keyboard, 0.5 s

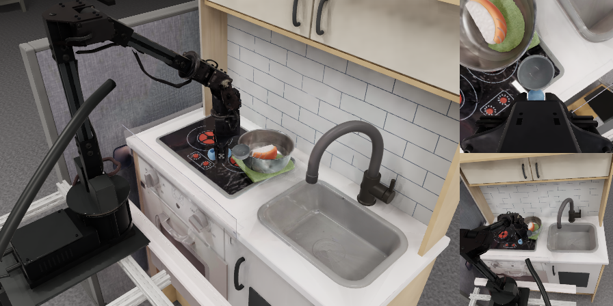R -17 516 707, 0 100 0, 1 0 -100, 21. Camera 658, 0 59 81, 100 0 0

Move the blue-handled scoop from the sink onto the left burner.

> a27 f2 w48 x21
